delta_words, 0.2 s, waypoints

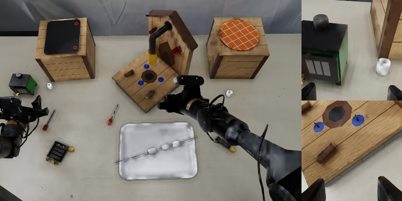R 69 727 369, -36 72 60, 93 29 21, 47. L -435 787 396, -8 43 90, 100 1 8, 61. Camera 852, -1 89 45, 100 1 0

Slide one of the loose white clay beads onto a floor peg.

R right 22 down 20 near 15 tipaway 3 cw 2 tipleft 1 open 1 L right 20 down 6 away 8 tipnear 7 ccw 6 close 12
